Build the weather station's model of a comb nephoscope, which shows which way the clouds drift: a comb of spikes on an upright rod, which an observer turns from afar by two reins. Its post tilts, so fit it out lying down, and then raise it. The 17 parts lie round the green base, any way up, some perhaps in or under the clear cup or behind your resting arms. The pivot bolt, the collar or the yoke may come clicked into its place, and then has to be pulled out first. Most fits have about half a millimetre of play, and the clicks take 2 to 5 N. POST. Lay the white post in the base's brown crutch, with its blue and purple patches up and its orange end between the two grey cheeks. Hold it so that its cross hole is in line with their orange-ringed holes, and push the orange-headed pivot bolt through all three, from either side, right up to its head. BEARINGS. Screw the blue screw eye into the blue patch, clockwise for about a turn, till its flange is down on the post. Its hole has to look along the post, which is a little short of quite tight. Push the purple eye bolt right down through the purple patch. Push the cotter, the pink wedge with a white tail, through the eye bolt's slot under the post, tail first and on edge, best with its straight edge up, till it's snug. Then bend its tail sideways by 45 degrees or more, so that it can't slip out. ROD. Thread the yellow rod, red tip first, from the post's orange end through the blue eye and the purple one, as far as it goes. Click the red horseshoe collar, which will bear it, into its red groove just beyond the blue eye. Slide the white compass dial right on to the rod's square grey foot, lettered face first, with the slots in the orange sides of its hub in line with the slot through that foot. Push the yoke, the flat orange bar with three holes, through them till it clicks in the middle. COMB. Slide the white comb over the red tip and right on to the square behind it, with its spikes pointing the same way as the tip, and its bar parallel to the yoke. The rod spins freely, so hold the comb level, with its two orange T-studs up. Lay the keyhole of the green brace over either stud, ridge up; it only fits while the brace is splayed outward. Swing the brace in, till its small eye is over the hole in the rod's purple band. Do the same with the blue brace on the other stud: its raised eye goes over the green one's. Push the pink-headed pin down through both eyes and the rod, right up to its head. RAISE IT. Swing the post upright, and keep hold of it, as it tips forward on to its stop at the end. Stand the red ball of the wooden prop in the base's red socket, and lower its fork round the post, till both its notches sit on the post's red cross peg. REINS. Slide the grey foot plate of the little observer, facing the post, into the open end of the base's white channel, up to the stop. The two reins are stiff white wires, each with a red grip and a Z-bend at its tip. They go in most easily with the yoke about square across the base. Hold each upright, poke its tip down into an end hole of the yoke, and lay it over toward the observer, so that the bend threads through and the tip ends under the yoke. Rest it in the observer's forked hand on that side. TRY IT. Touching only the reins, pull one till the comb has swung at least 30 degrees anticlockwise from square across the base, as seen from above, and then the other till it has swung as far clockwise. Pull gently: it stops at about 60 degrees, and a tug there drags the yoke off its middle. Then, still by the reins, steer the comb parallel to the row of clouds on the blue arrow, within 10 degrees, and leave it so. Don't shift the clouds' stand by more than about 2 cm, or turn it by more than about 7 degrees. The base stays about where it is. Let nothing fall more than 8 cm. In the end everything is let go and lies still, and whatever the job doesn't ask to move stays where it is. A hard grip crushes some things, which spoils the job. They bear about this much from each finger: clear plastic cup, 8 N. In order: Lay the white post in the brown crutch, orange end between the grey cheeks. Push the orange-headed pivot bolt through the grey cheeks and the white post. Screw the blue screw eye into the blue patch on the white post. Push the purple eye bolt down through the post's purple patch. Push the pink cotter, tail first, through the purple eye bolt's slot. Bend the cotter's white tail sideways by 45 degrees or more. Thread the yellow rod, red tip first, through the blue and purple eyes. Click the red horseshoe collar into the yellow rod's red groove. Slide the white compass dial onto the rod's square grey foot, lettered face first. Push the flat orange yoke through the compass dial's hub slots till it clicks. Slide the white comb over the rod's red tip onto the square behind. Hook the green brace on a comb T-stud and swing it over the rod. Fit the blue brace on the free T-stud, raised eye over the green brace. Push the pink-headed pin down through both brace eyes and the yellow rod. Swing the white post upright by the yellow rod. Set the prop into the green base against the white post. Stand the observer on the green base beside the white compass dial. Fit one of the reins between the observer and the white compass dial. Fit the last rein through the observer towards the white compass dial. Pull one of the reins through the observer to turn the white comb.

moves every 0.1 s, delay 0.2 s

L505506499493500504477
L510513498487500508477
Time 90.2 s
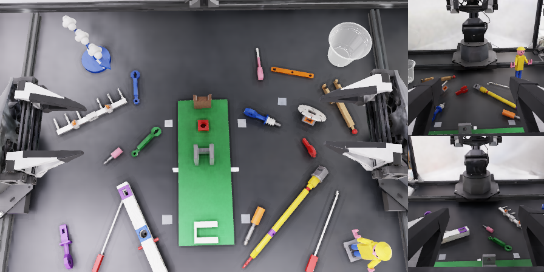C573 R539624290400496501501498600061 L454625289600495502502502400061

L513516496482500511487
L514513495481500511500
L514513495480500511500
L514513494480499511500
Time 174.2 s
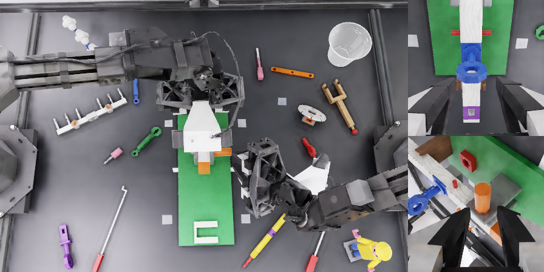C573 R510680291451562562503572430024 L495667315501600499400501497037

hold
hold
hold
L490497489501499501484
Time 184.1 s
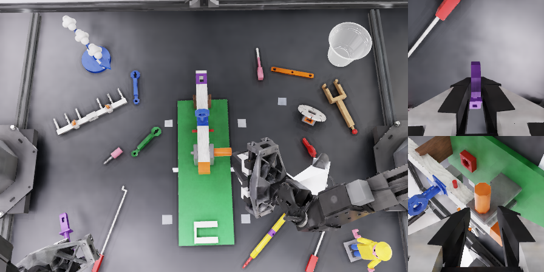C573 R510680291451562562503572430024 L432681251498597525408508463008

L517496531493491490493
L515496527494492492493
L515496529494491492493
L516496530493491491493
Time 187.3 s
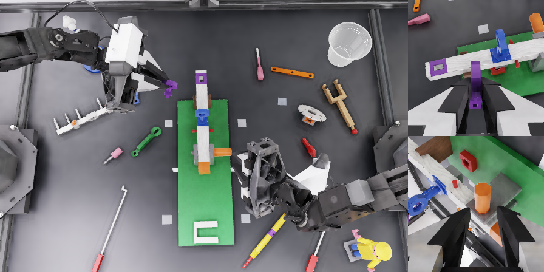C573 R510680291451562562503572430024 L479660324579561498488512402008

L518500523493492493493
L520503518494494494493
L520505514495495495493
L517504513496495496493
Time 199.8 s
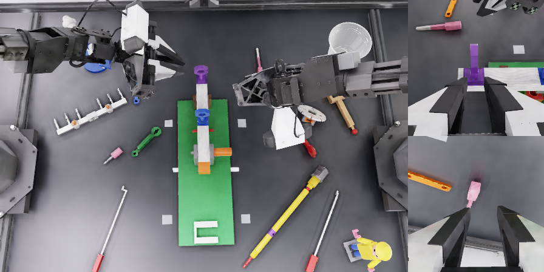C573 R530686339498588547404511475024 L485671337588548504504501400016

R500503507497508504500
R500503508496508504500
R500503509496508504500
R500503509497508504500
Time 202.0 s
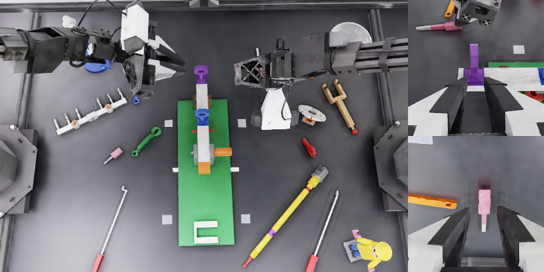C573 R532695348499592539400502493024 L485671337588548504504501400016

R499508504
R499505503
R500502502
hold
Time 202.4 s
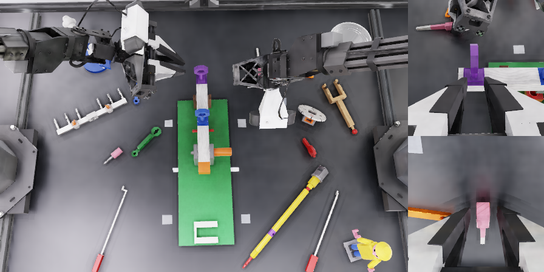C573 R531699350499592539400502493024 L485671337588548504504501400016

hold
hold
R500499499500500501475
R500499500500500501475
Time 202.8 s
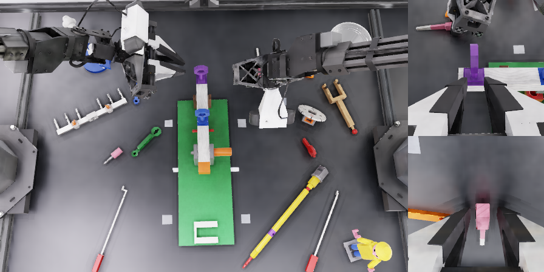C573 R531699350499592539400502493024 L485671337588548504504501400016

R501499499500500500488
R501499499500500500490
R501500499500500500490
R501499499500500500490
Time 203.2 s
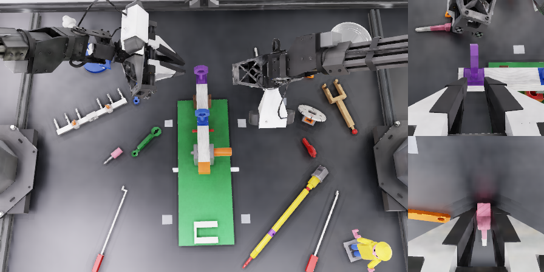C573 R531699350498592539400501493010 L485671337588548504504501400016

R501493499
R501486499
R501478500
R499473500
R498474501
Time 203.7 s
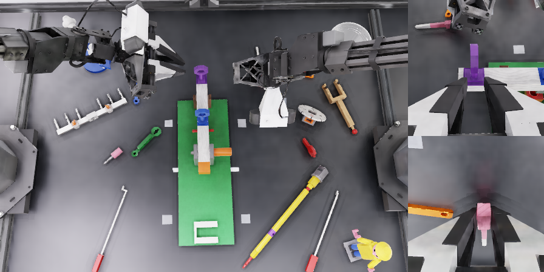C573 R532697350499592539400502494010 L485671337588548504504501400016

R496475501
R495482502
R495489502
R495494502
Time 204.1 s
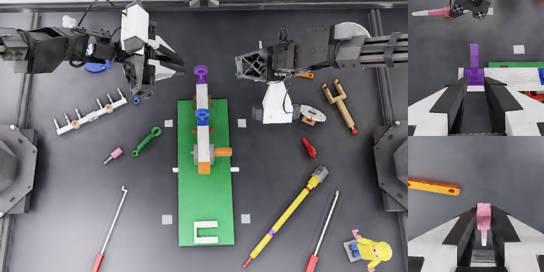C573 R532690350500592538400503494010 L485671337588548504504501400016

R495494502
R496496501
R498498501
hold
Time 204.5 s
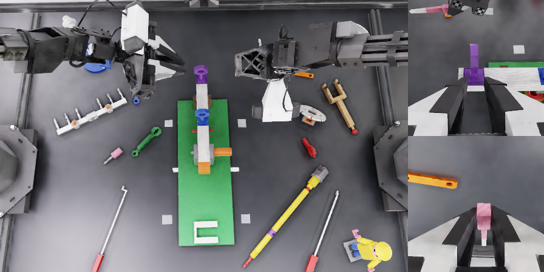C573 R532689350499592539400502494010 L485671337588548504504501400016

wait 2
R494494511505496503490
R488488521511492506490
R485483526514489508490
R484482526515487508490
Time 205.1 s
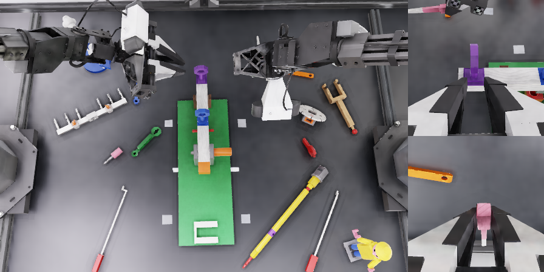C573 R530687352496591542400500490010 L485671337588548504504501400016

R484482523514486508490
R484483519513485507490
R485482514512484507490
R485483510511483506490
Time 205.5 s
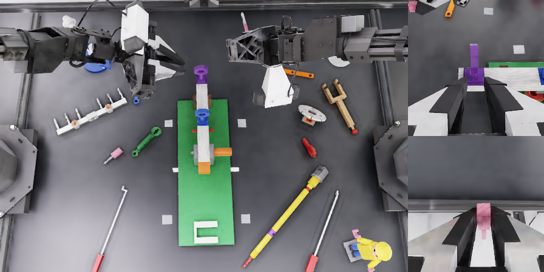C573 R522680361478581555404492473010 L485671337588548504504501400016

R484485505510482506490
R485487502509481505490
R486489497508480503490
R487490494507479502490
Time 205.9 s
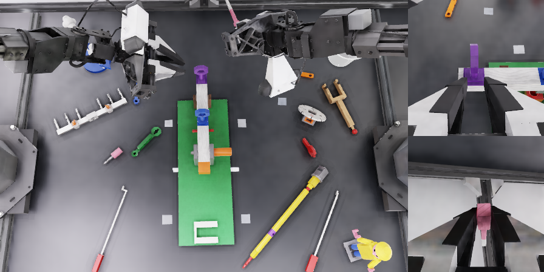C573 R515672365459570559413490452010 L485671337588548504504501400016

R489493489506479501490
R492495486505478500490
R495499482504478498490
R497501481502478497490
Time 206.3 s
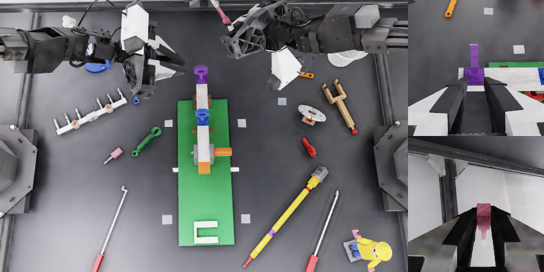C573 R509668363442563552429492430010 L485671337588548504504501400016

R500505480502480497490
R503507485500486495490
R505507483499486493490
R509511479500482491490
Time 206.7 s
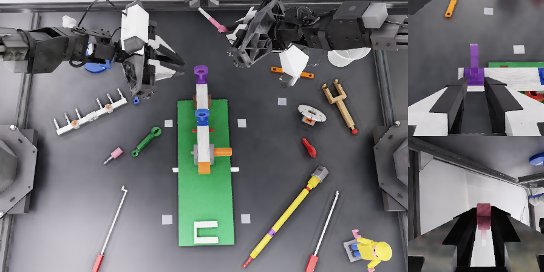C573 R507666357431562538449496414010 L485671337588548504504501400016

R513513477501479489490
R518516477499480488490
R521519477499481487490
R526521478498483486490
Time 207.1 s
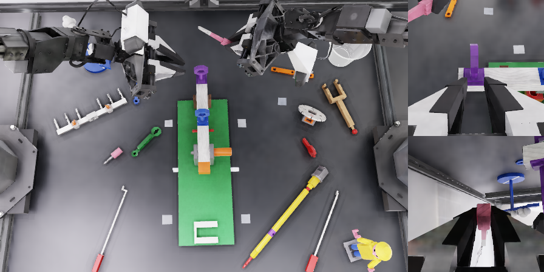C573 R509668351430568523468500405010 L485671337588548504504501400016

R529522479497484485490
R531526481497485483490
R533529483497486482490
R519532487497491487490
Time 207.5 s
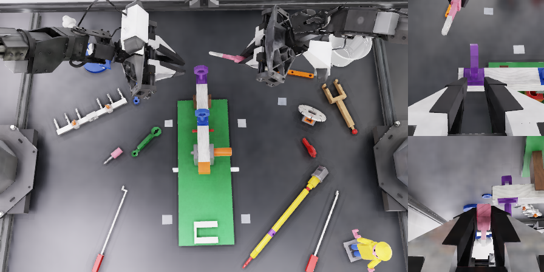C573 R516674343439579508491503400010 L485671337588548504504501400016

R505533492497496492490
R497534494497498495490
R495530493498498496490
R494525493498499497490
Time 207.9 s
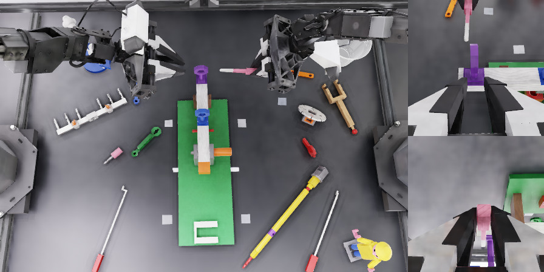C573 R521682341449586501501502400010 L485671337588548504504501400016

R495516494
R494512496
R492510496
R491510495
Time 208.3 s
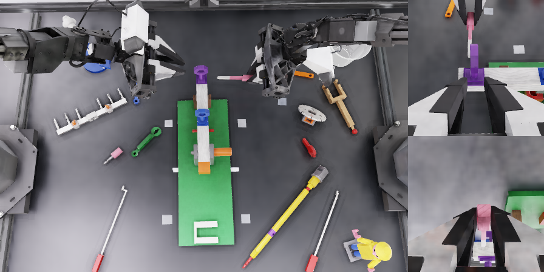C573 R520687340450587500502501400010 L485671337588548504504501400016

R491510494
R492510495
R492510495
R494508496
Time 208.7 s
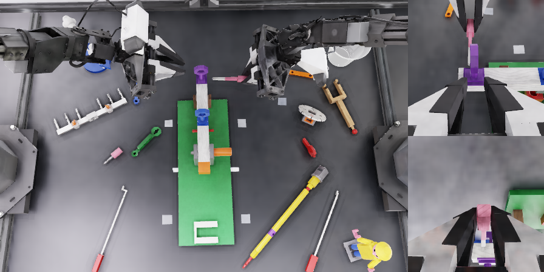C573 R517688340450587500503501400010 L485671337588548504504501400016

R497508496
R498507496
R500508496
R500507495
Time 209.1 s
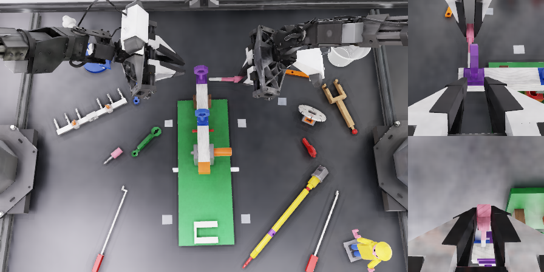C573 R515689340450587500503502400010 L485671337588548504504501400016

R500507495
R499505495
R500504497
R501503499
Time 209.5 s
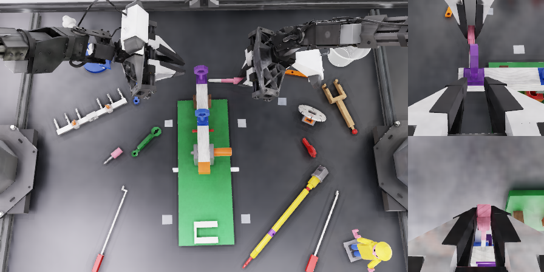C573 R515690339451587499502501400010 L485671337588548504504501400016

hold
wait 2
R497500500
R494501499500499500490
R492500499
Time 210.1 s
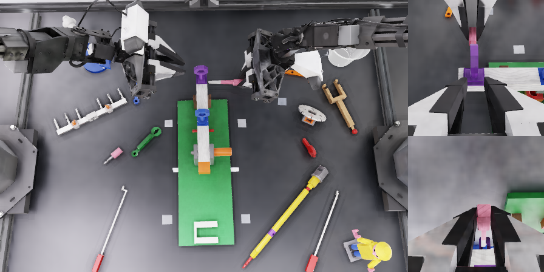C573 R515691339451587499502500400010 L485671337588548504504501400016

R490498500
R490497500
R490497500
R494497500
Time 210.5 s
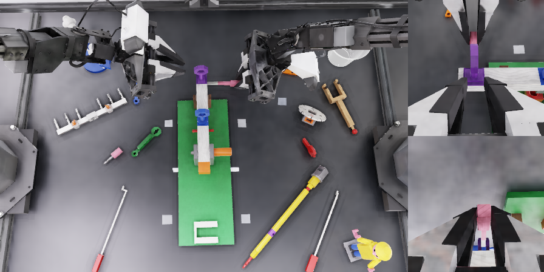C573 R513691339451587499503500400010 L485671337588548504504501400016

R496498500
R498498500
R498498501
R498498500
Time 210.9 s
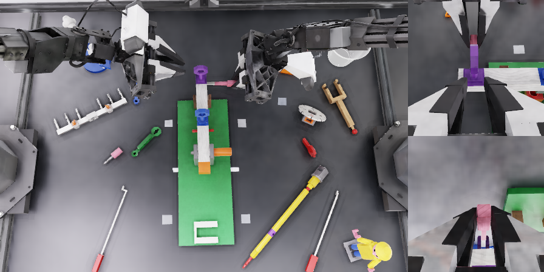C573 R512691339451587499503500400010 L485671337588548504504501400016

R498497500
R498498501
R499498501
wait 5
R495499500
R491500500500499500490
R487500500
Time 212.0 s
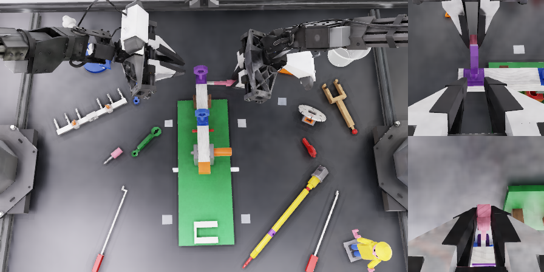C573 R511691339451587499503500400010 L485671337588548504504501400016

R487500499
R487500499
R487501499
R492501500
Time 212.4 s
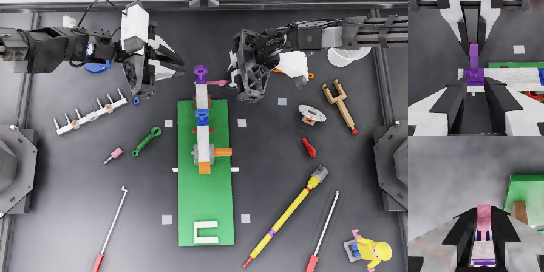C573 R507690339451587498504500400010 L485671337588548504504501400016

R492501499
R492500500
R492500499
R493499499
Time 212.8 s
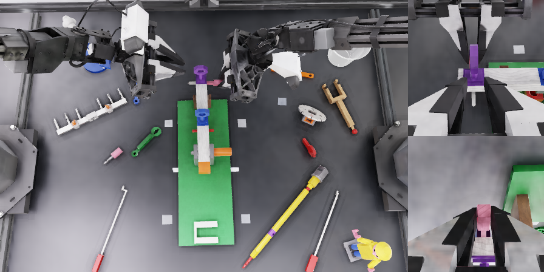C573 R503690339451587498504500400010 L485671337588548504504501400016

R494498498
R495497499
R495497499
R497499500
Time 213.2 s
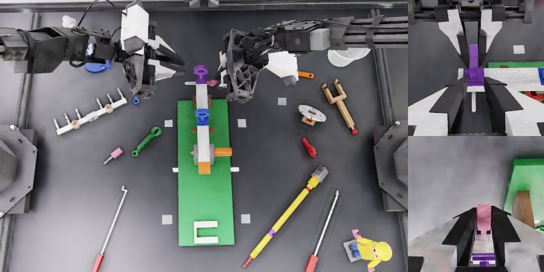C573 R502690339452588498504500400010 L485671337588548504504501400016

R499500500
hold
hold
hold
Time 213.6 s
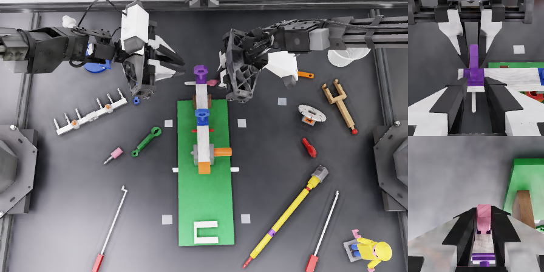C573 R502690339452588498504500400010 L485671337588548504504501400016

hold
L497513497500500502484
L494523495499500504484
L493527494498500505495
